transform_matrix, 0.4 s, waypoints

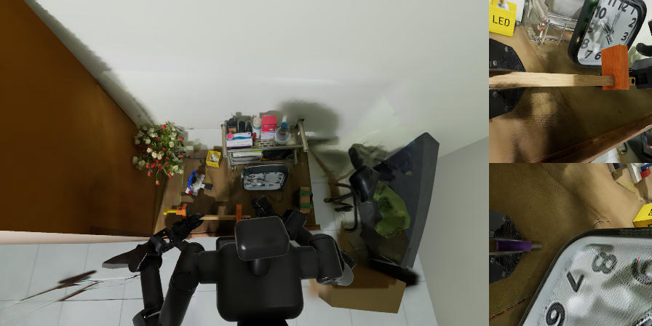R 290 -32 19, 55 35 -76, 53 -85 -1, 13. L 203 260 128, 50 -66 -56, -71 5 -70, 18. Camera 72 40 1344, 33 -1 -94, -4 -100 0
right matrix: 0.649 0.531 0.545 0.290 0.402 -0.847 0.346 -0.032 0.646 -0.005 -0.763 0.019; gripper: 0.013
left matrix: -0.487 -0.715 0.502 0.203 -0.753 0.053 -0.655 0.260 0.442 -0.697 -0.565 0.128; gripper: 0.018

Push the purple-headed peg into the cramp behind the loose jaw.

right matrix: 0.676 0.360 0.643 0.269 -0.031 -0.858 0.513 -0.041 0.736 -0.367 -0.568 0.101; gripper: 0.000
left matrix: -0.486 -0.716 0.501 0.202 -0.753 0.053 -0.656 0.260 0.443 -0.696 -0.565 0.128; gripper: 0.000
